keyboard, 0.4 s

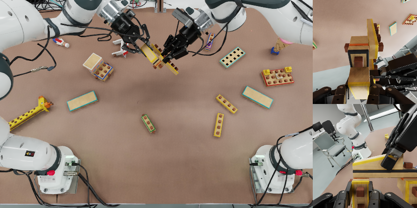R 22 707 470, -73 43 -54, -41 36 84, 32. L -45 701 501, 69 52 -50, 72 -48 50, 32. Camera 1038, -1 94 35, 100 1 0

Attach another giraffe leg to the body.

R> x32 L> x32
